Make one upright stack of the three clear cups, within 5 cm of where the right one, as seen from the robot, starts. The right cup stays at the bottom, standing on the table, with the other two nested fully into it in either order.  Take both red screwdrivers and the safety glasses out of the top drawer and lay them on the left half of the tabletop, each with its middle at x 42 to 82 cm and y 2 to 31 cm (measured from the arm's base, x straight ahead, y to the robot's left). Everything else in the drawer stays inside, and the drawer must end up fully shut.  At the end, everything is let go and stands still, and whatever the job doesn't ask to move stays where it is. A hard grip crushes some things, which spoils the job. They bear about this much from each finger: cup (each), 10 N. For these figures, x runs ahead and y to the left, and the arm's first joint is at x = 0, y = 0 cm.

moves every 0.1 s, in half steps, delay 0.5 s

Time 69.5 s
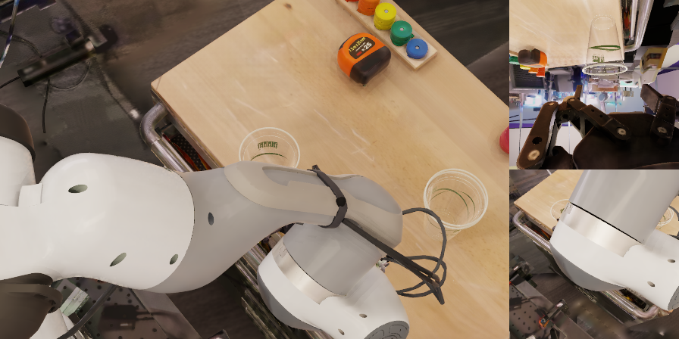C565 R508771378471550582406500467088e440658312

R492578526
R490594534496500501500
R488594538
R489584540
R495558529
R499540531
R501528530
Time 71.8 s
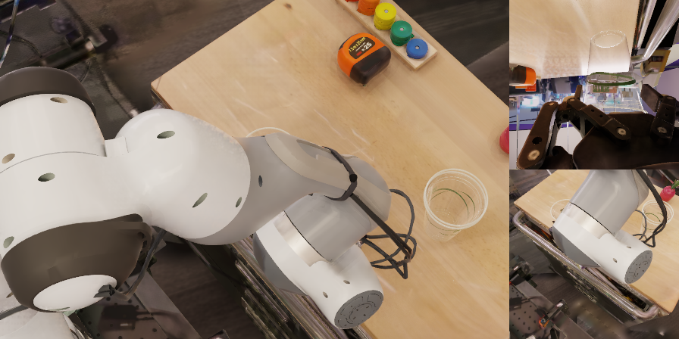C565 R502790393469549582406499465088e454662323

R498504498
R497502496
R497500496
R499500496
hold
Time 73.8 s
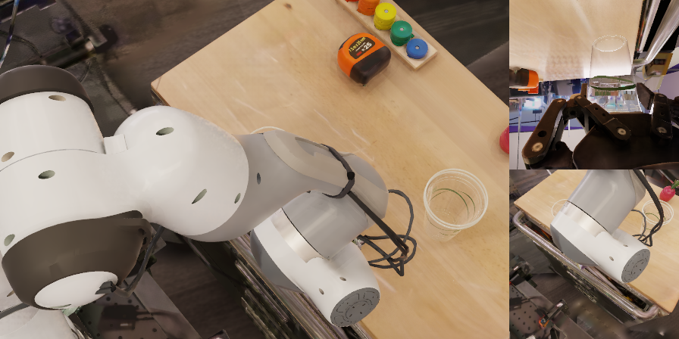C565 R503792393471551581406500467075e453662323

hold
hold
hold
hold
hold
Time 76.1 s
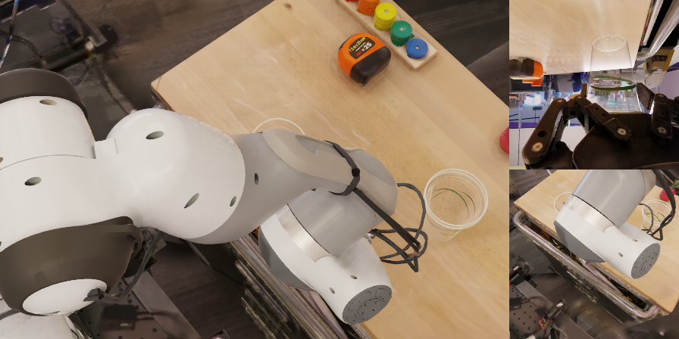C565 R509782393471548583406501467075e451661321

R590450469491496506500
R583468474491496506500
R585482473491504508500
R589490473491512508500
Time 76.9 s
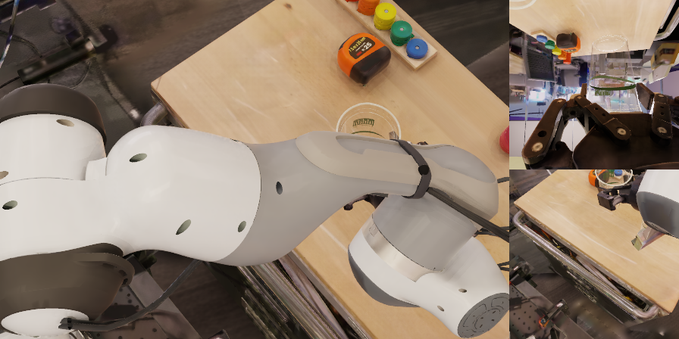C565 R539757383475548584405504469075e455662318

R573500490495520505500
R566502493495518505500
R558502496497516505500
R556500497497516505500
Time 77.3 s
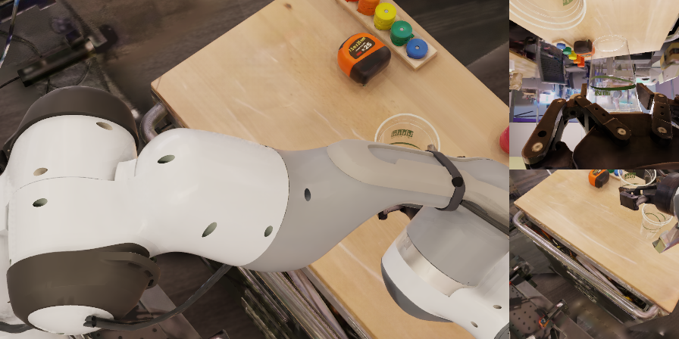C565 R552756378481549585403502478075e460664319

R550498498497514505500
R544498497495514505500
R538498500494512503500
R535498500496512503500
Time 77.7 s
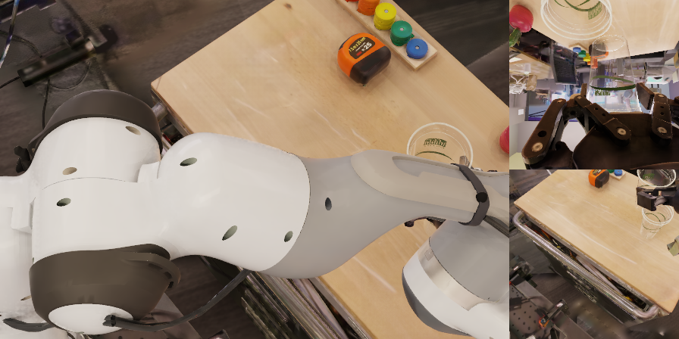C565 R561756376488549586401501485075e464667320

R533496501496510503500
R531496501497510505500
R531496501497510505500
R525496502497510505500
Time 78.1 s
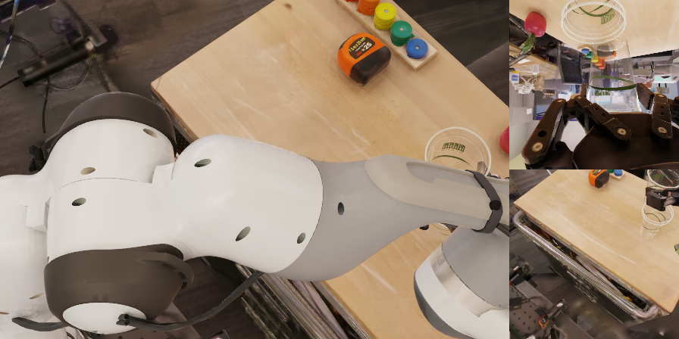C565 R566757374491549587401501489075e467668320

R519498503497508505500
R515496504497508505500
R513496506496506503500
R511496506496506503500
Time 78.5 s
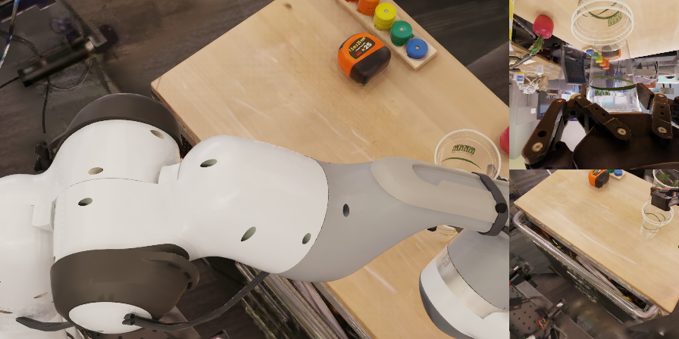C565 R569757374494549587400501492075e468669320

R511496506496506503500
R509496507496504503500
R503496508
R501498508
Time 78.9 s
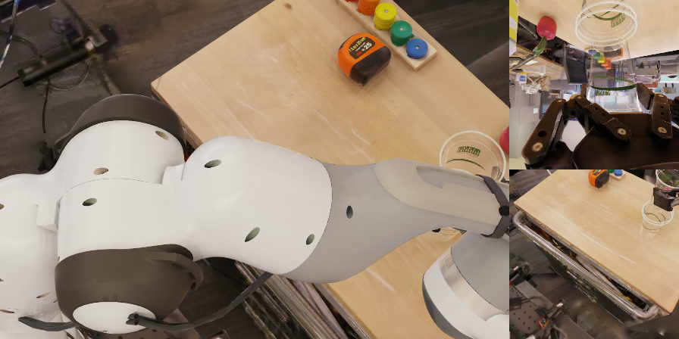C565 R570757373494549587400501493075e469669320

R499500506
hold
hold
R497500496
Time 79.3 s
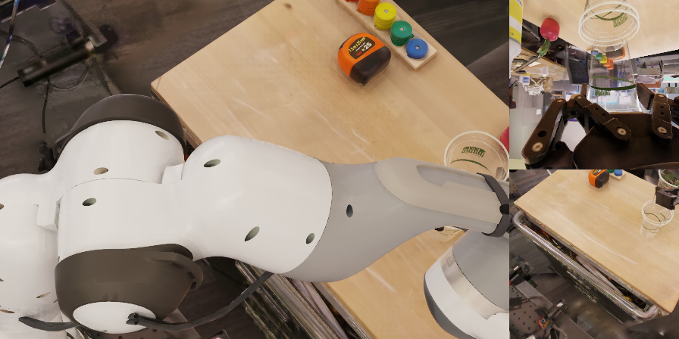C565 R572756373496550587400500495075e469669320

R497500496
R497500496
R497500496
R497500496
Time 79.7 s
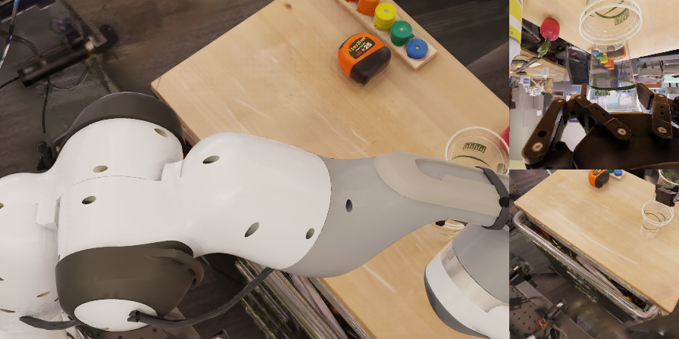C565 R572756374496550586400500495075e469669321

R497500496
R497500496
R497500496
R496500499
R496500499
R496500499
R496500499
R496500499
R495530497
R497556494
R499564494
R503572495
R508566497
R512556498
R514546500504502497500
R514530502505504495500
R514524502505504495500
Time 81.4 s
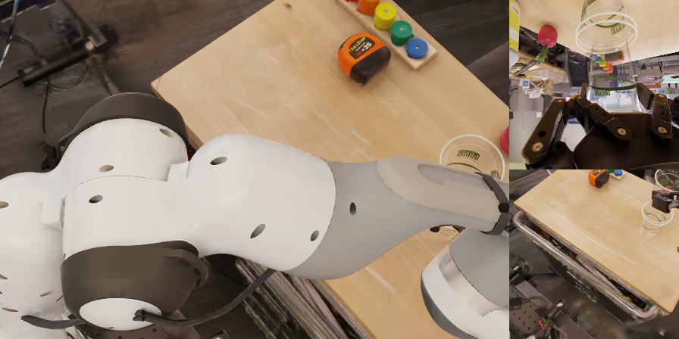C565 R570763373494551586400498495075e470670321

R515522504505504495500
R515522504505504495500
R513524504505502495500
R513526504505502495500
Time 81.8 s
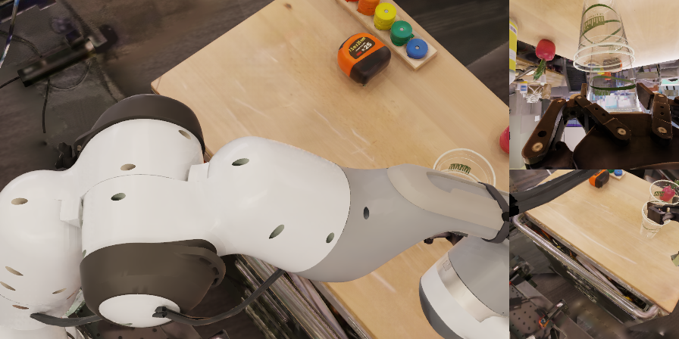C565 R570771372493552585400497494075e473672322

R513524504505502495500
R515518504505504495500
R515512506505504495500
R515506506505504495513
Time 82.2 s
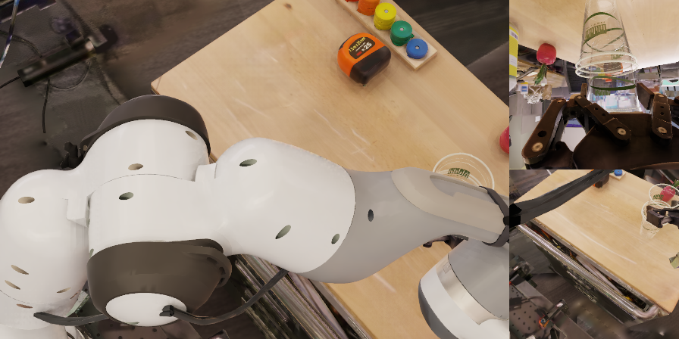C565 R570773372494553585400497494075e474673323

R513504506505504495513
R513504506506504497512
R511504504506502497500
R507504503
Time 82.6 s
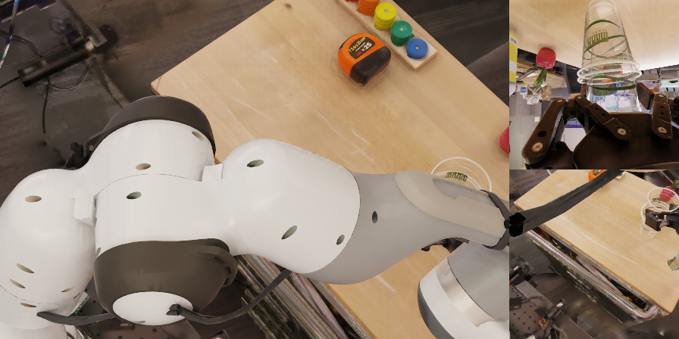C565 R570776372494553585400497494075e475674323

R504502501
hold
hold
R502496502
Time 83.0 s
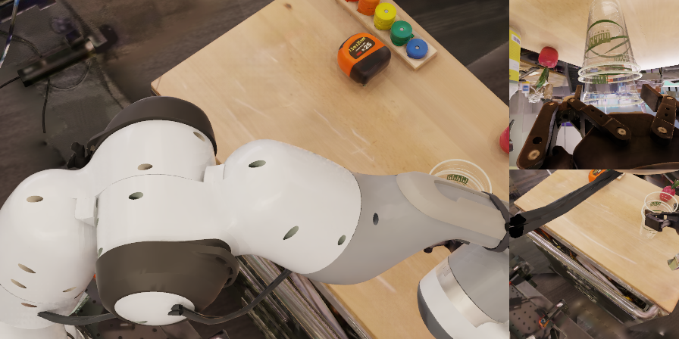C565 R571776373495551586400499495088e476674323

hold
hold
hold
hold
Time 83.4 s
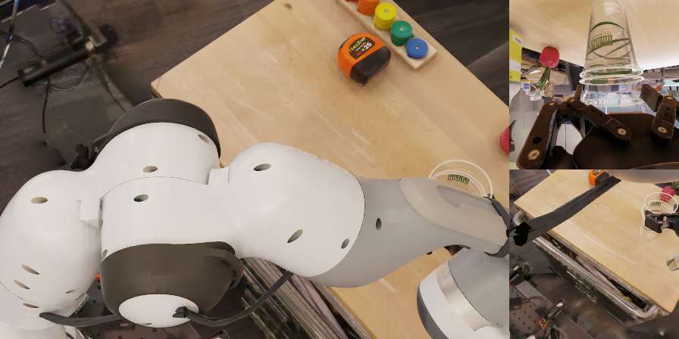C565 R572776373496550586400500496088e477675323

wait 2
R499508494482500501500
R500514488465500500500
R497520482449500500500
R493514483441500500500
R490512479439500498500
R489516473439500498500
R489514457457502499500
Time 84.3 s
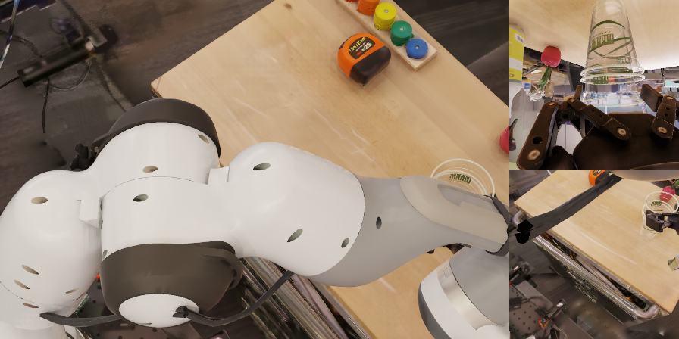C565 R573778372497554584400500496088e476674324

R488508441476502500500
R483478422502504502500
R476452407521504503500
R449448436511514506500
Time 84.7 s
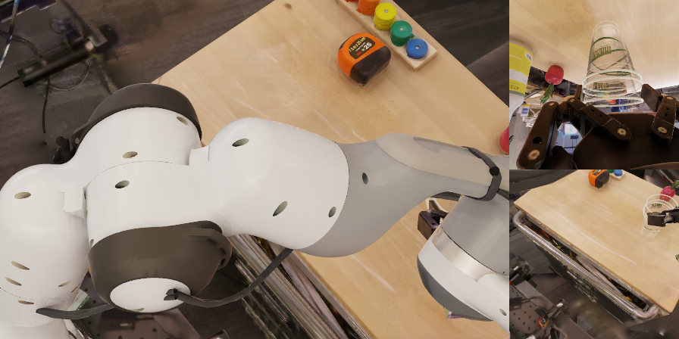C565 R574780370496575566400500494088e473672326

R428450472500528510500
R403462516484536513500
R385474542474540515500
R399482537478530512500
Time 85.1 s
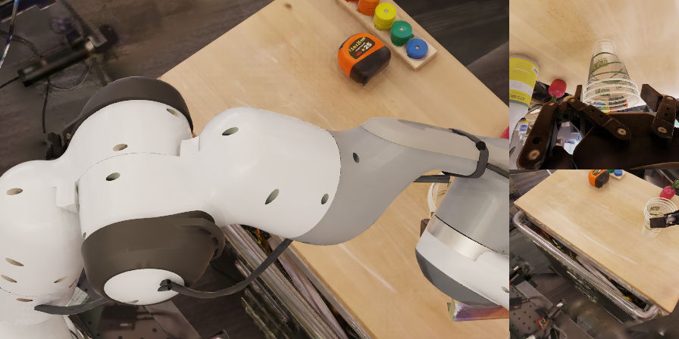C565 R574780363497579562400499496088e470671326

R396486534476532512500
R396490522474536513500
R417492510477528510500
R410490517477530510500
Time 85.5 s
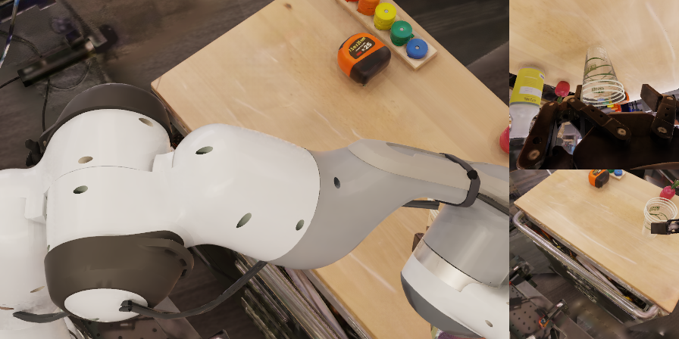C565 R568776360502580559401494511088e463666322

R404490518475536510500
R421492511479530508500
R414490519477532508500
R408490522475534510500
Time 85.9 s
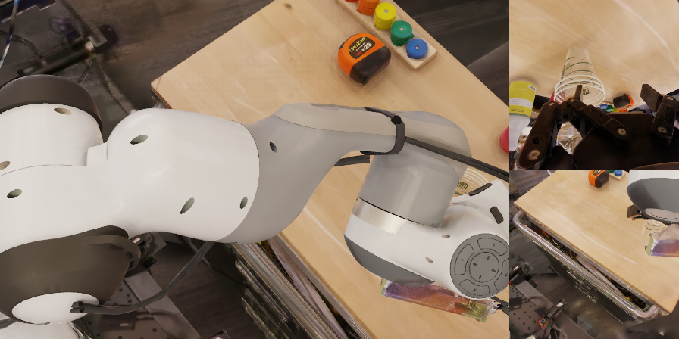C565 R557775366505587549404491527088e451661319

R425492513479528508500
R420492518477532508500
R416494518475536508500
R433496509479530506500
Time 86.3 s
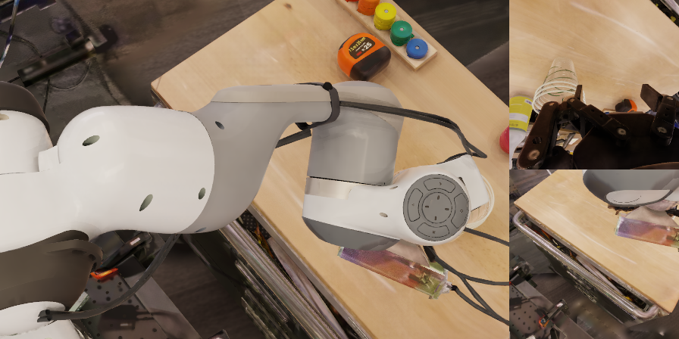C565 R547775370506592538410489542088e443659316

R423494511477532506500
R418494508473536509500
R431494500477528508500
R426492504475532508500
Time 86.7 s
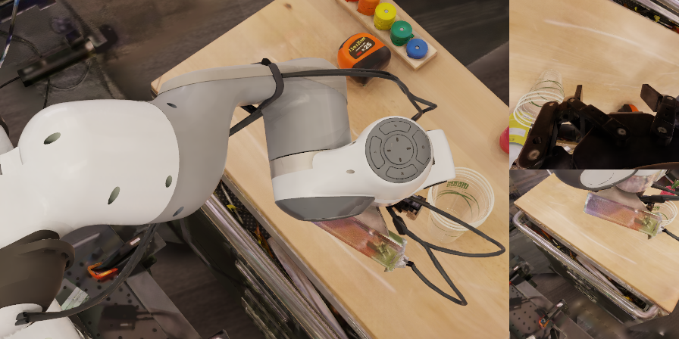C565 R537774374505596526418489557088e437658315

R420492505471536511500
R437492497477530508500
R434494503473532509500
R432496503471536509500
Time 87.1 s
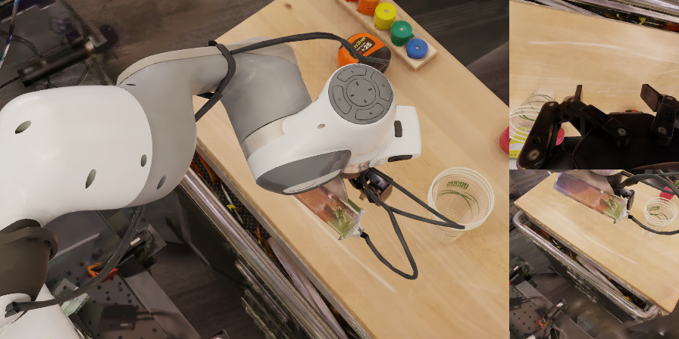C565 R527774380504599515428493569088e433657315

R424502505466542512500
R420508509464544512500
R424518509466536504500
R430528508469526495500
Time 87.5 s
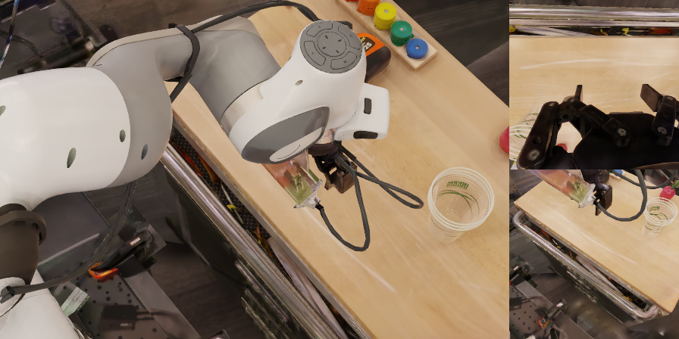C565 R516774383499600505439496579088e430657316

R434540503476506480473
R433546501484490466473
R432556495490480455475
R431558489494474450485
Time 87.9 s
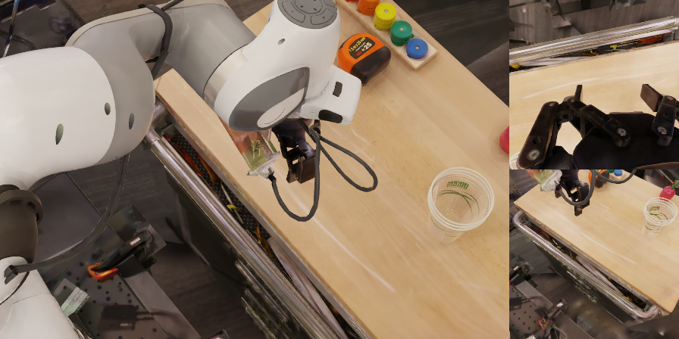C565 R503775386492599491456504590088e429657318

R432560479497470448495
R435560475497470448500
R455540473499478460500
R457542475502478461500
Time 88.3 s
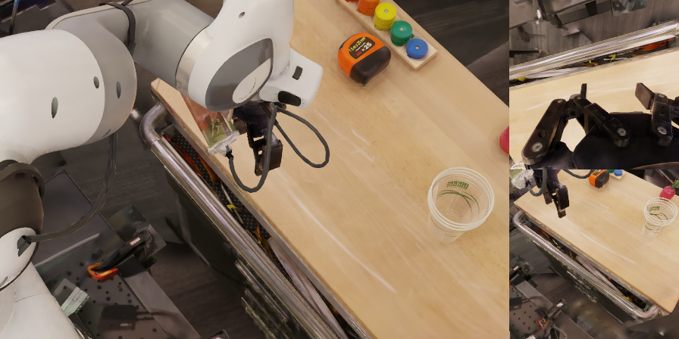C565 R494782390502598482456517588066e427657320

R464544478501476457500
R476534480502482465500
R466544481502480465500
R463550486502476461500
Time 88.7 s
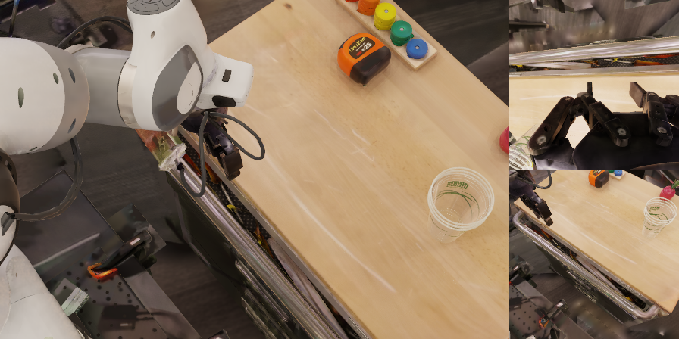C565 R483793390527595482449530580060e422658320

R472542489501482469500
R460554491501480469500
R458560493501476467500
R468550493502482473500
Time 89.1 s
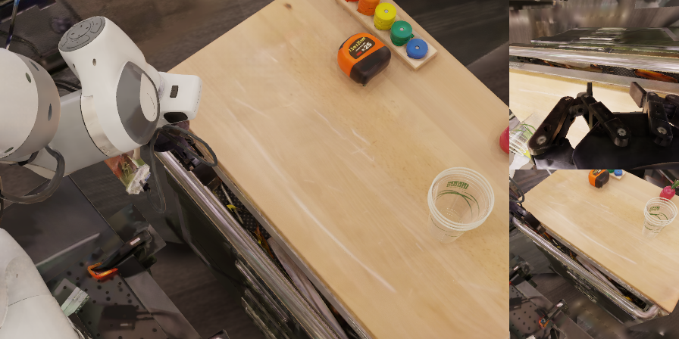C565 R478799388545588485446540574060e418658321

R458558501502480473500
R457564507501478469500
R449570523502472463500
R433584534500470465500
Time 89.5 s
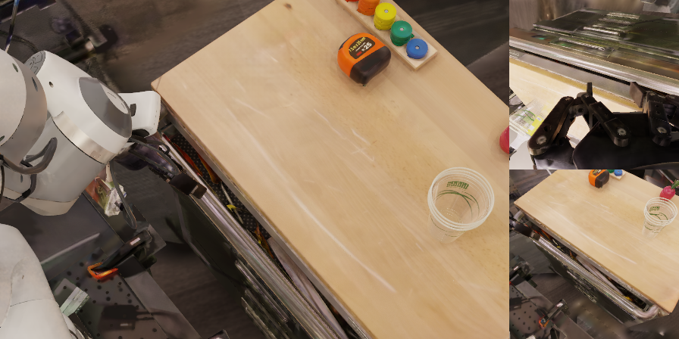C565 R473805387563577491446551567060e420659327

R425590549508484485500
R428594557514498502500
R440586565522508512500
R466560550518508509500e529562566
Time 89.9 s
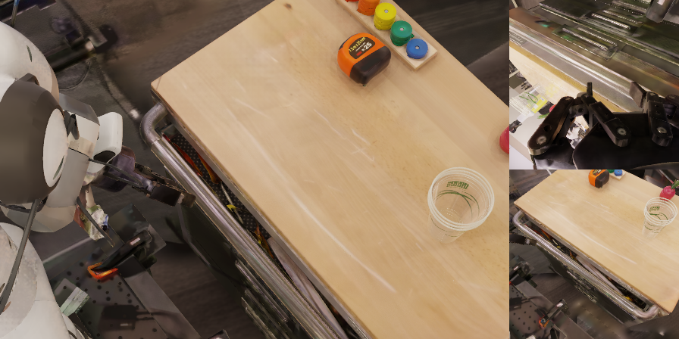C565 R469810386578563499450562560060e435663338

R473546557518508509500
R473538565522508508500
R469536578524508510500
R473532565520506509500
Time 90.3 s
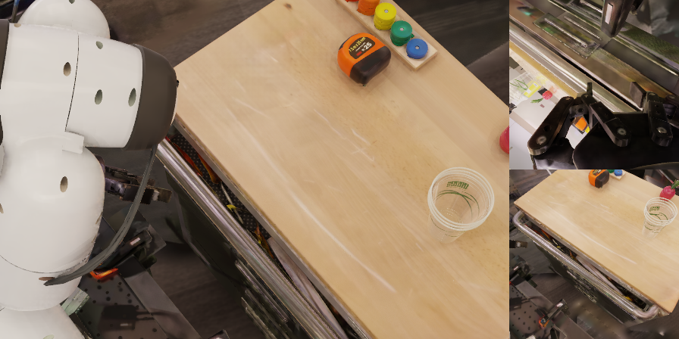C565 R457821393580560507449561561060e453675356

R471538566520508511500
R467542570522508512500
R464544577525508514500
R469542566520506513500
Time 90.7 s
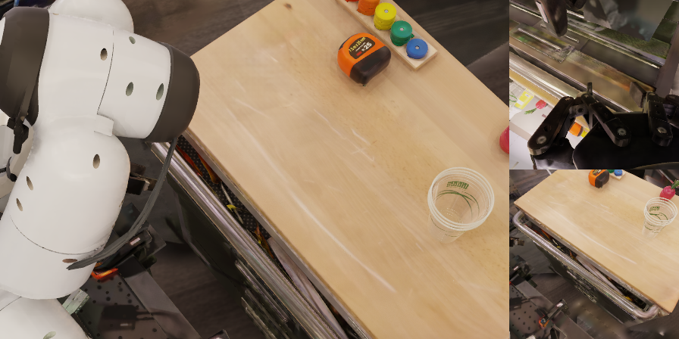C565 R453826403577564508450552570060e457682363

R471540558518506511500
R474538551516504509500
R475534545515504508500
R478530540513502508500
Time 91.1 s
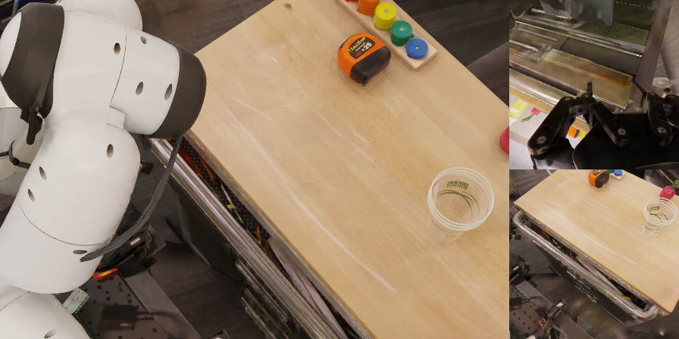C565 R448829413573567510451541577060e459687367

R481528534513500506500
R484524527511500504500
R486524523509498503500
R487522520509498503500
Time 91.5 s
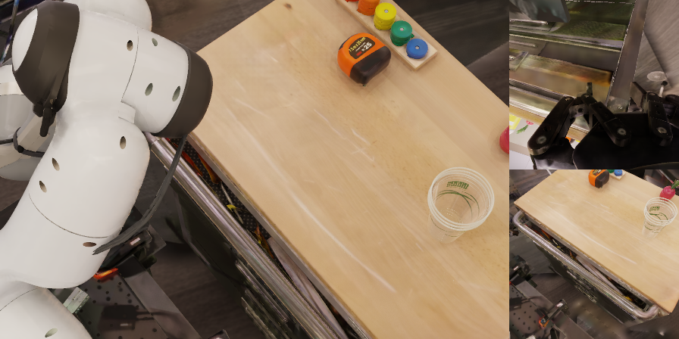C565 R445832422570571512453532582060e460691370

R487520520509498503500
R487520518509498503500e480506516
R491518516508498501500e480504514
R492516512506496499500
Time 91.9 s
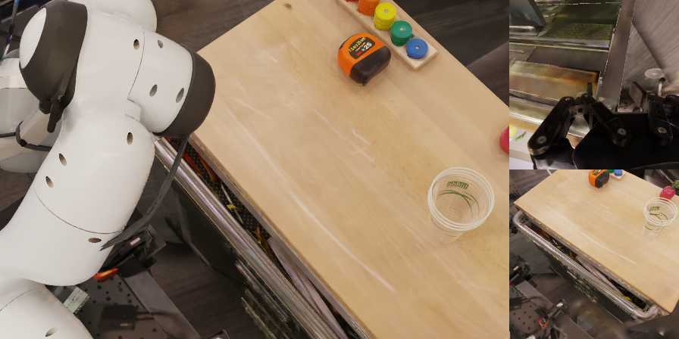C565 R443834426568572513454527585060e461694372

R493514505506496499500
R494514503504496499500
R496512501504496499500
R498512500504494499500
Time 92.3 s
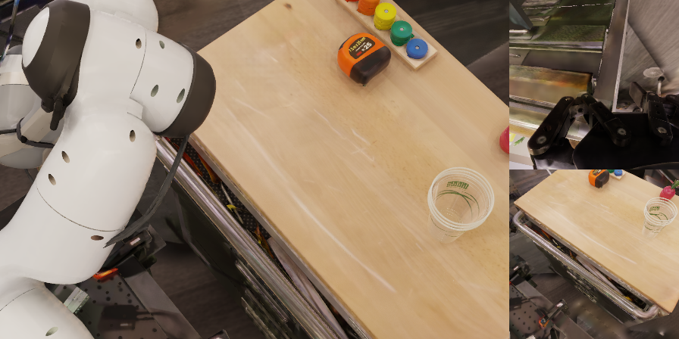C565 R442835429567573514455524586060e460696373

R498510500504494499500
R498504500
hold
R499498496
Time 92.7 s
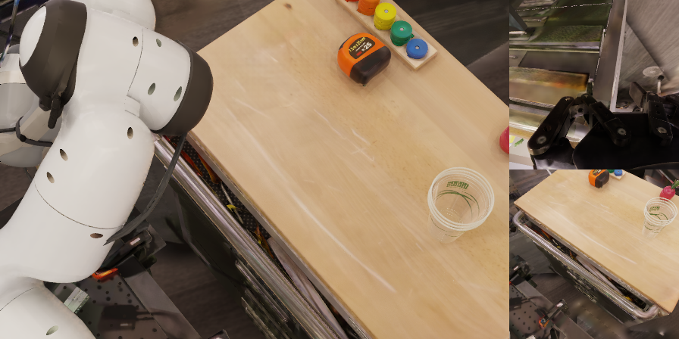C565 R441836429567573514455524586060e460696374

R501496496
R504496497
R504496497
R504496499
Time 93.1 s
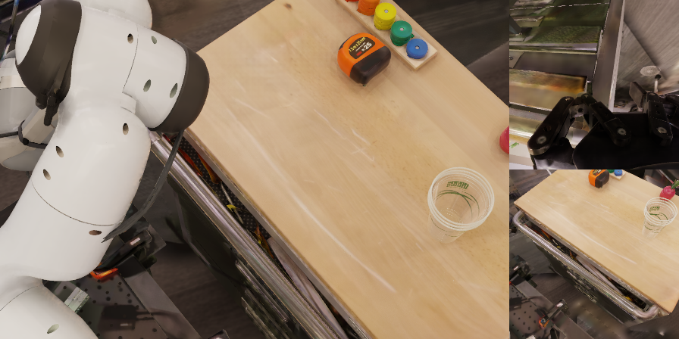C565 R441838430566573517454522586060e459696375

R504496499
R504496499
R504496499
R502496500
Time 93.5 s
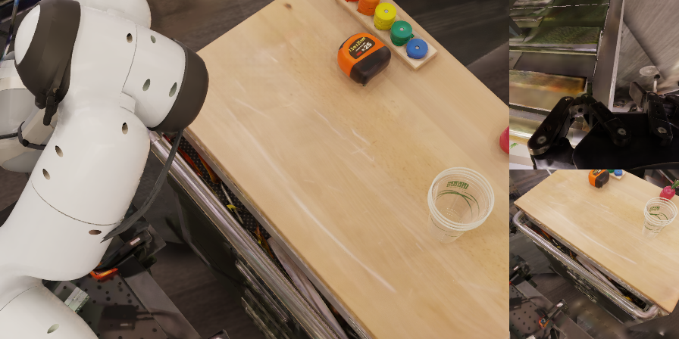C565 R441838429566573517453522586060e458696375

R502496500
hold
hold
hold
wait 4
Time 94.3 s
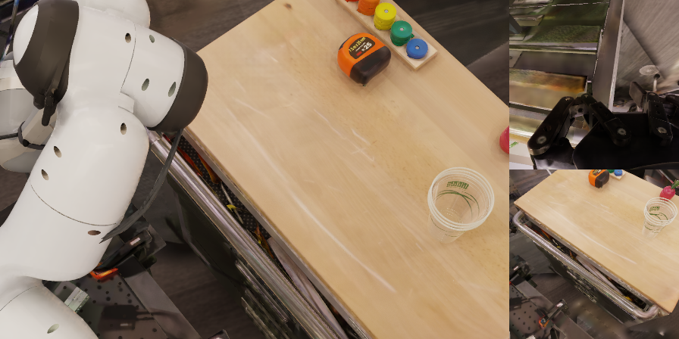C565 R441837429567573518453522585060e458696374

R516506511
R534512523498502498500
R552518534
R560522543
R553522524
R542520499
R549518463494498499500
R562516435494500499500
R573514419491502497500
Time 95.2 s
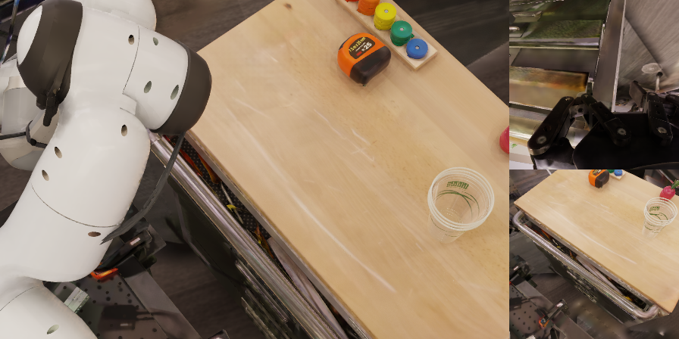C565 R447838432567572517455522587060e460696374

R573510419491506495500
R575512416488510492500
R568512409488512488500
R559512403487514486500
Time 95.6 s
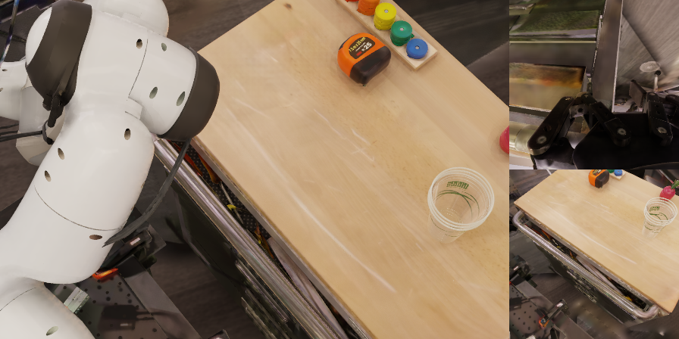C565 R450839434565573521452519586060e462696372

R547512393485514486500
R533512381485514486500
R521512371485514486500
R514512366485516486500
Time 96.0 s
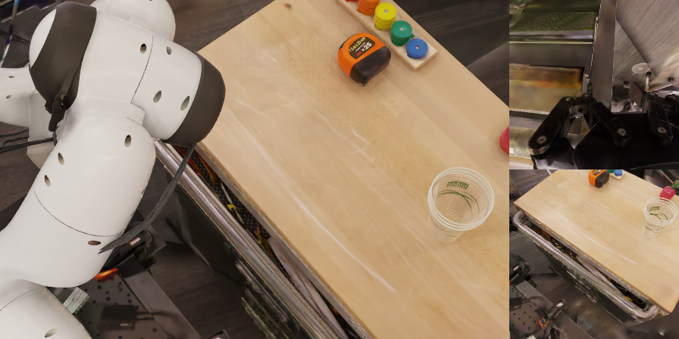C565 R449838435562575525448515584060e463694370

R512512364485516486500
R512514364483516485500
R512514364483518485500
R512514364483518485500
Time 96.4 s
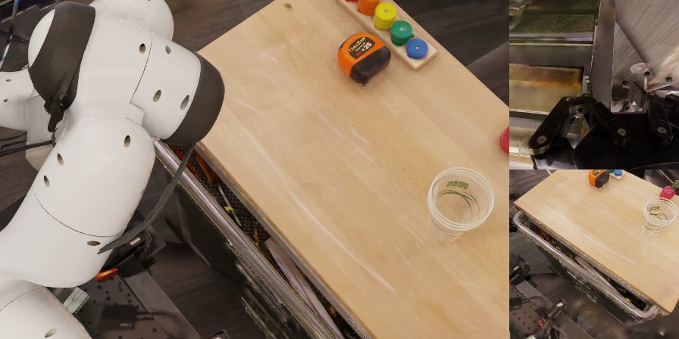C565 R447838432561575526447514584060e463694370

R512514364484520487500
R516514367482520487500
R525514374482520487500
R530514379481520485500
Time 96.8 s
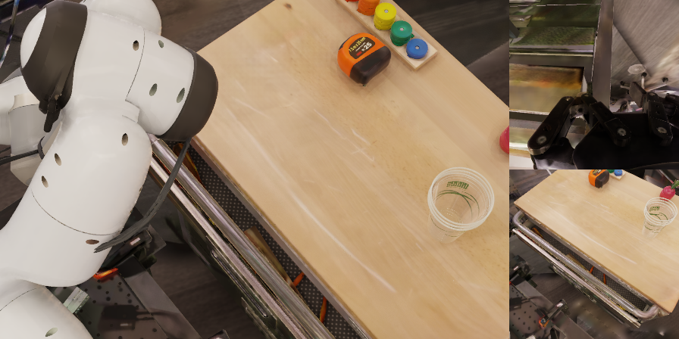C565 R440838427561575527446514583060e460693371

R537514384481518485500
R540514386481518485500
R544514389481518485500
R544514389481520485500
